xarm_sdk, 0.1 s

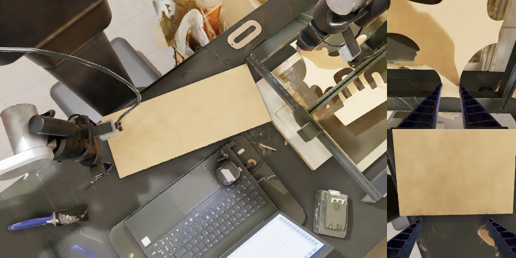R 192 -132 19, 12 32 -94, 94 -35 0, 103. L 360 469 102, -1 0 -100, -2 -100 0, 33. Camera 452 -25 863, -15 14 -98, 66 75 0
right.set_servo_cartesian([191.5, -131.7, 18.6, 179.8, -19.8, 69.4])
right.set_gripper_position(850)
left.set_servo_cartesian([360.4, 469.1, 102.3, -179.9, 0.4, -1.0])
left.set_gripper_position(270)

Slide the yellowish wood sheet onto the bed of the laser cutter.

right.set_servo_cartesian([201.1, -107.5, 18.6, 179.8, -19.6, 69.3])
left.set_servo_cartesian([343.3, 469.7, 103.4, -179.9, 0.2, -1.0])
left.set_gripper_position(0)
